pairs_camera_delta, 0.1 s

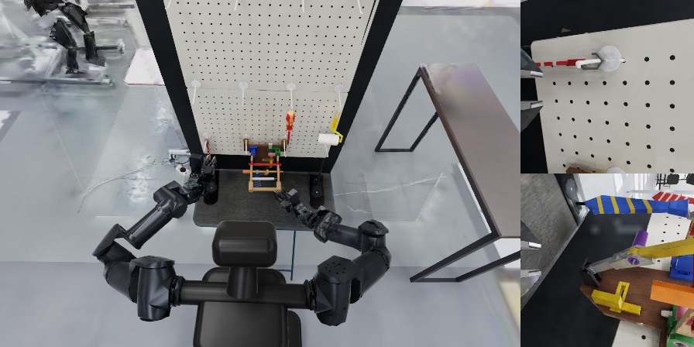R 82 84 1365, -57 -51 64, 77 -60 21, 20. L -221 -61 1269, 21 -63 75, 98 19 -12, 23. Camera 1369, 1 -55 -83

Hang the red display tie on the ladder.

R: position x=+0 y=+0 z=+0 rotation rx=+0.0 ry=+0.0 rz=-0.1 grip=-1 | L: position x=-9 y=-11 z=-5 rotation rx=+0.0 ry=-2.0 rz=-2.9 grip=+1
